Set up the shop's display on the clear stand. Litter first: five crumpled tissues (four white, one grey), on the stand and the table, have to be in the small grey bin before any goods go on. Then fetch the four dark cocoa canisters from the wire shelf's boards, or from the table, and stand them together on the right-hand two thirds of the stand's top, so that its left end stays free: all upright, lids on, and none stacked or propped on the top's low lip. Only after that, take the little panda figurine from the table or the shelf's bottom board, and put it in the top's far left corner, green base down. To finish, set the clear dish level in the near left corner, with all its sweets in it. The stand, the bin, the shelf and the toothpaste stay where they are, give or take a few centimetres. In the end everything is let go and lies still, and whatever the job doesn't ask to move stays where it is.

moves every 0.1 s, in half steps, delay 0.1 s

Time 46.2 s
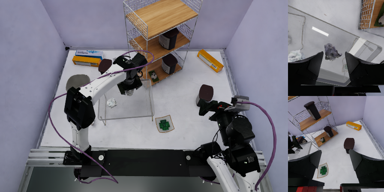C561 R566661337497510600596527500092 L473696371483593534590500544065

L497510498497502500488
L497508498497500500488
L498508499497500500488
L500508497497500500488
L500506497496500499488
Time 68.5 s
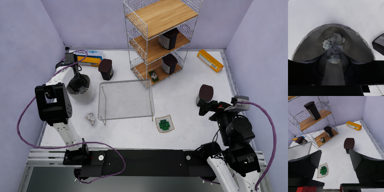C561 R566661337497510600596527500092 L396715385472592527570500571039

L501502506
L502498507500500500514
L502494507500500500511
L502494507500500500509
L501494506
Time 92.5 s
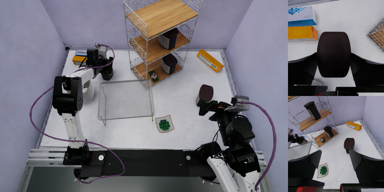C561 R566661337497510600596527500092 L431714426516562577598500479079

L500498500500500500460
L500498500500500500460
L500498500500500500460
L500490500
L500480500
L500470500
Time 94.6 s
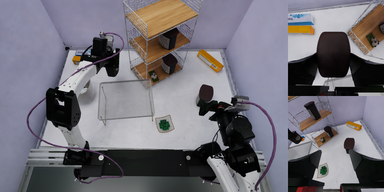C561 R566661337497510600596527500092 L447684411511565575599500486077

L537384406511476498490
L541398404512480497490
L531420411511478496490
L508444439510478497490
L504458438508478499490
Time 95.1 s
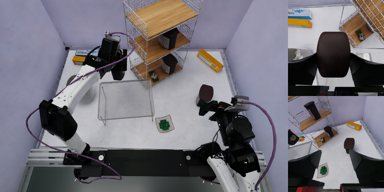C561 R566661337497510600596527500092 L458671395506565576600500491077

L506466435508478499490
L517468420508480499490
L511470431508484499490
L507480430506482499490
L499490434504478501490
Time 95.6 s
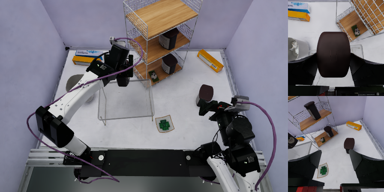C561 R566661337497510600596527500092 L466668382504564576600500495077

L498496436506476502490
L501500438506480502490
L497502448507480500490
L486498465507480500490
L478502483509482502490
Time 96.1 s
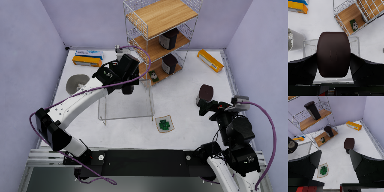C561 R566661337497510600596527500092 L471670372500566575600500501077

L471504499509484502490
L470506507508486503490
L474502511509488502490
L479496515513490500490
L481500516513490500490
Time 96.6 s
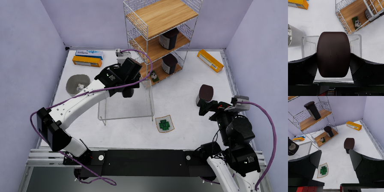C561 R566661337497510600596527500092 L471673370497567574600501503077

L477504518512490501490
L477500518512490501490
L478492516512490501490
L478490513512492501490
L477490511509492502490
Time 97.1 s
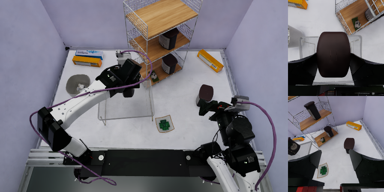C561 R566661337497510600596527500092 L471675371497566575600500504077

L477492511509492502490
L477492511509492502490
L480490507509492502490
L485486504509494502490
L492482501507498500490
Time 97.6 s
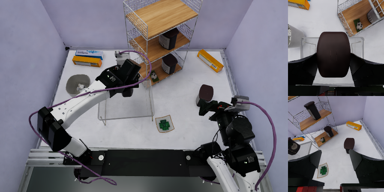C561 R566661337497510600596527500092 L470676373495565576600501506077

L496486502
L500494500
hold
L501508498
L501508498
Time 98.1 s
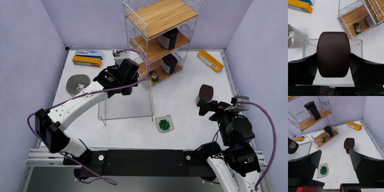C561 R566661337497510600596527500092 L468673373494562578600500508077

L501508498
L501506498
L501506498
L501506498
L501506498
L501506498
L503504500
L503504500
L501516498
L501526498
L501528498
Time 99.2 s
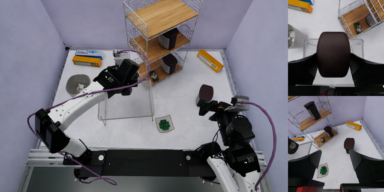C561 R566661337497510600596527500092 L468674373493562578600501508077

L504520501
L508510506504500495490
L510506507505500494490
L508508509504500495490
L506508512
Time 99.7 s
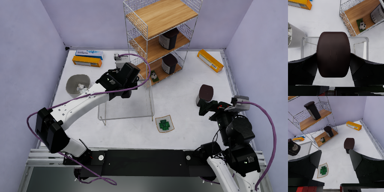C561 R566661337497510600596527500092 L467679372492563577600503508077

L505504514
L502506514
L502506511
L504506508
L506506505
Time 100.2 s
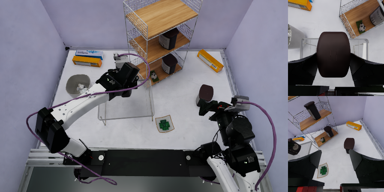C561 R566661337497510600596527500092 L467679374492562578600502508077

L506506505
L506504505
L503504502
L503504500498500499514
L501504498498500499513
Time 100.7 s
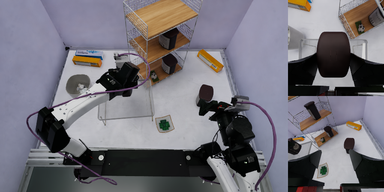C561 R566661337497510600596527500092 L468679375493562578600501508077

L501504498498500499512
L498506496
L496508495
L495508494
L496508492
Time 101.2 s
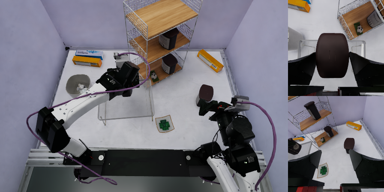C561 R566661337497510600596527500092 L469679375494561579600499508089

L498508493
L496508495
L496506495
L498506496
L500504497
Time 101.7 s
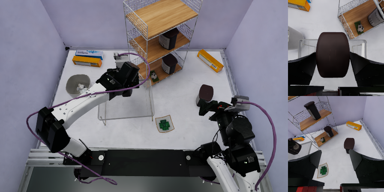C561 R566661337497510600596527500092 L468679375494562578600500508089

hold
hold
R494494525 L501494488
R486488549 L503484480
R475482574502494497500 L503476470
R466478589505486496500 L502466464
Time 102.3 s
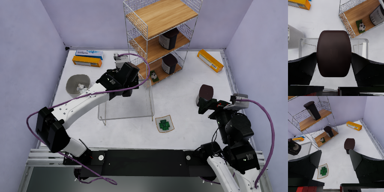C561 R566661339497510599596526500092 L468680374493563577600501508089

R466472589511482496500 L503454465
R463466590516478495500 L500438460508498496500
R457466588518472493500 L499424457511496496500
R454466585519470491500 L499418454511496496500
R457466588520470490500 L497418453511494496500
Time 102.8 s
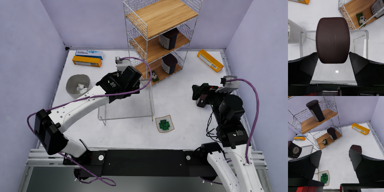C561 R559660357488512599597524509092 L469678366494566575600503506089

R457462588523468489500 L492422454511494496500
R461456583526468492500 L486428455510494497500
R461450583529468491500 L467432463510494497500
R461440583533466492500 L450434473510496497500
R460430580535466493500 L439438482510496497500
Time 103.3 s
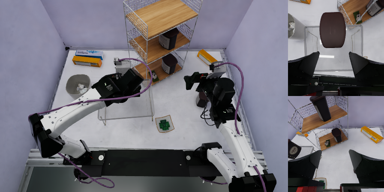C561 R552664374472513595595520525092 L469670357495566575600502505089

R464428583538466493500 L424442488511498498500
R465434581536466495500 L409452495510498500500
R465442581535466493500 L401464496506502502500
R466446579535468493500 L402472497505504504500
R467446578536468495500 L410474498505508504500
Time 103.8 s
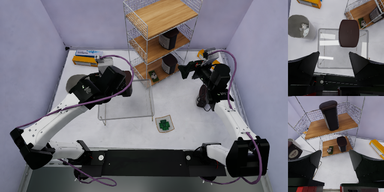C561 R545661391455505589588516544092 L454662356493563578599499510089

R468448576536468495500 L414478498505510504500
R481452553532476497500 L446480500506512502500
R482454551532476497500 L447480501507512500500
R481458553532474497500 L447478501509512502500
R478458571532472497500 L432478502510510500500
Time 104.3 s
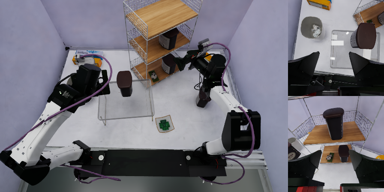C561 R539660404441495580580510560092 L437660355491563577599500512089

R485468554525478496500 L446476502512508501500
R494472525518486499500 L452474501514512501500
R502468501516492499500 L449476502513514502500
R505464496516498499500 L440480503513512502500
R508468499511500498500 L428474499518508503500
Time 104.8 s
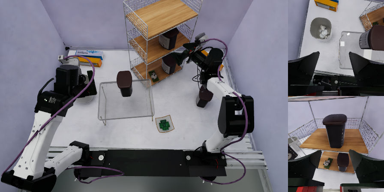C561 R536659412432489573573503569092 L422659353488561578599499515089

R510474500508500499500 L435474497519514504500
R510478500507502500500 L450474500519516504500
R507482500 L447474501520516507500
R503488500 L448474503520518507500
R500492497 L459476505520518507500
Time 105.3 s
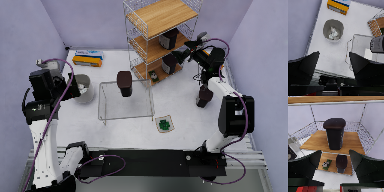C561 R537656412432487572573501569092 L407659350484558580598498521089

R500494497 L449474502521514508500
R500494497 L456474502522518511500
R500496497 L456472502522518511500
R500496497 L459474502520516513500
R500496497 L471474506519520511500
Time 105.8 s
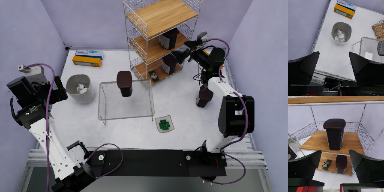C561 R537656412432486572573501569092 L393658347481553583597496525089

R500496497 L478474506518518513500
L481476509516516512500
L486480509514516511500
L487482510513514510500
L487482508512512511500
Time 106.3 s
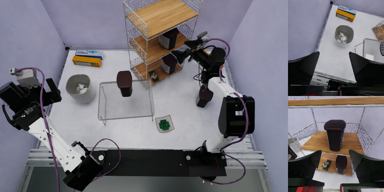C561 R537655412432486572573500569092 L388657345482548586597497522089

L487482508510512510500
L485484506510510510500
L487484508510510510500
L494482508510510510500
L500482510507510510500
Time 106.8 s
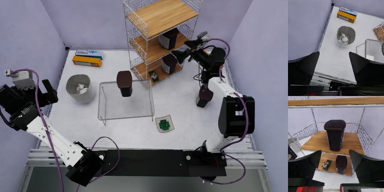C561 R537655412432486572573500569092 L384657345482546587597497522089

L503482510507510510500
L503484510507510510500
L501484508508510509500
L501484508507508508500
L501490506505506506500
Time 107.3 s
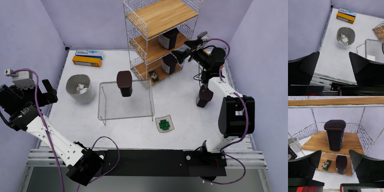C561 R537655412432486572573500569092 L384656345483544588598499519089

L500494503
hold
hold
hold
hold
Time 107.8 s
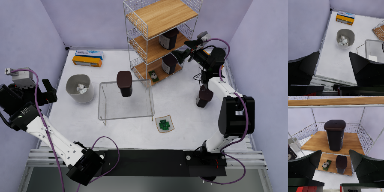C561 R537655412432486572573500569092 L384655346485542590599501517089

R490500517498496499500
R481500533500494500500
R461498556500492500500
R447512568496492499500
R449524559493494500500
R453528550490498500500
R465524547492502501500
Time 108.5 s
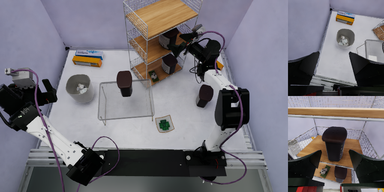C561 R530651420428483568569498573092 L384655346485542590599501517089

R474520548493506500500
R479524545493506500500
R483530540491506498500
R484530535491506498500
R485528534491506498500
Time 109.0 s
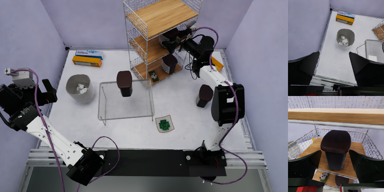C561 R525651424428483567568498573092 L384655346485542590599501517089

R486528532493506500500
R490526530493506500500
R490528530493504500500
R489528529493504500500
R489526524494504498500
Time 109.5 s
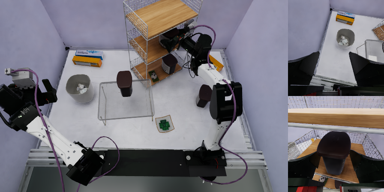C561 R523651427428483568569498573092 L384655346485542590599501517089

R492528521493504500500
R496528519491504498500
R497526518494504498500
R497526518494504498500
R497528518494504498500
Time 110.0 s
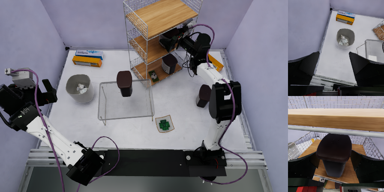C561 R522651428428483568569498573092 L384655346484542589599501517089

R498526516494504498500
R500518510496504499500
R499506504
R500496500
R500494497
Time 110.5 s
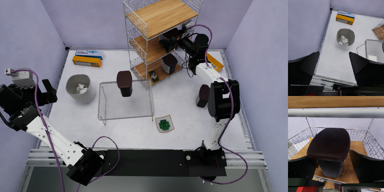C561 R522655431430486570570500571092 L384655346484542589599501517089

R500494497
R500494497
R500494497
R500494497
R500494497
R500494497
R500494497
R500494497500498500460
R500496497500498500460
R500496497500498500460
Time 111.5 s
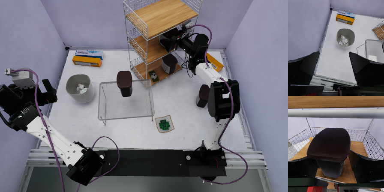C561 R522655431430486570571500571082 L384655346484542589599501517089

R497496498500498500460
R497496498500498500460
R497496498500498500460
R500488497
R500478497
R500468497
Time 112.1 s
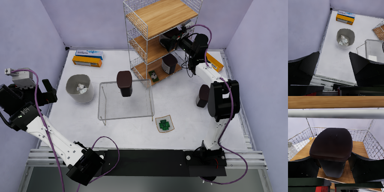C561 R522655431430486570571501571074 L384655346484542589599501517089

R500456497
R507450490
R513446482506500502490
R528444466510500503490
R541444451510500503490
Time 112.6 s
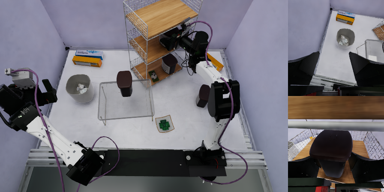C561 R522655431429490570570503571074 L384655346484542589599501517089

R563446432512500501490
R576448422513502502490
R568450428513502502490
R564450428515500504490
R560452425515498504490
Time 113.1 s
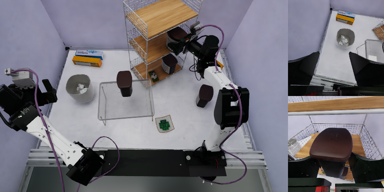C561 R532654421430492571571504570074 L384655346484542589599501517089

R551458431515498504490
R540460423516502505490
R526462415516506505490
R495478409516514505490
R476480412518520506490
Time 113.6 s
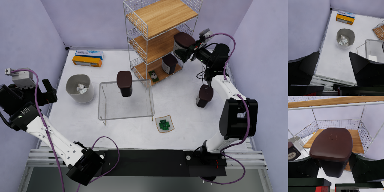C561 R539655409431493572571506570074 L384655346484542589599501517089

R470474433521522505490
R458480446522526504490
R462486457522532504490
R467492463522536504490
R467492463522538504490
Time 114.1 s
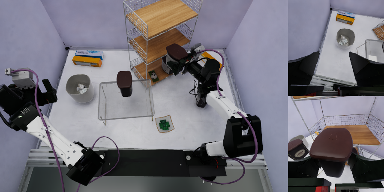C561 R528660394435493576576506565074 L384655346484542589599501517089

R465484464524540505490
R474476471525540506490
R476474472526540509490
R477472471526540509490
R486468475526540512490
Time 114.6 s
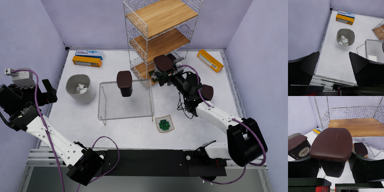C561 R514668385444495583583503556074 L384655346484542589599501517089

R481472471523540512490
R478478469520540513490
R480486473517538510490
R475500479513540510490
R469504485510538510490
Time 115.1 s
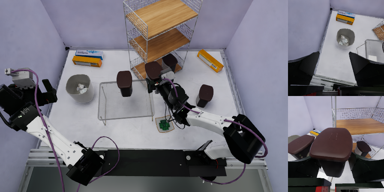C561 R504669377454491588589499546074 L384655346484542589599501517089

R470502490510538510490
R472492497509534512490
R478472503512530517490
R484462508515528521490
R494460508515522521490
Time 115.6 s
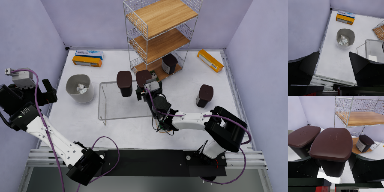C561 R492679372466494594594494533074 L384655346484542589599501517089

R502470511511516518490
R508476516510512517490
R506478519510510517490
R502482521511508516490
R502482521509506514490
